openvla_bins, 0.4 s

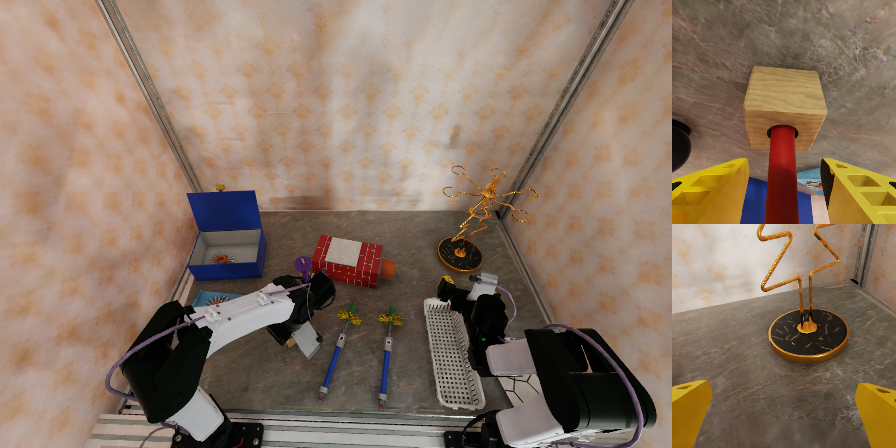R 365 170 819, 16 -52 84, 97 22 -5, 93. L -133 272 777, -28 46 84, -65 56 -52, 46. Camera 823, -1 -69 -72

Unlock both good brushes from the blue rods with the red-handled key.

128 128 128 128 128 128 255 128 128 128 129 128 128 113
